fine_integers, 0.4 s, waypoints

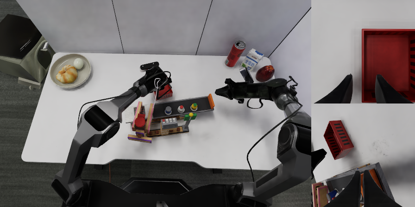R 398 -245 137, 29 69 -67, -24 -62 -75, 0. L 442 34 79, 33 8 -94, 31 -95 3, 24. Camera 2 0 859, 42 3 -91, 4 -100 -1
39754,-24454,13661,-22694,4331,-2173,0,44182,3363,7929,-30249,-4948,-5379,2385

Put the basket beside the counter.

39238,-24790,13772,-22251,4716,-2196,58,44388,3171,7022,-30062,-4985,-5287,2328
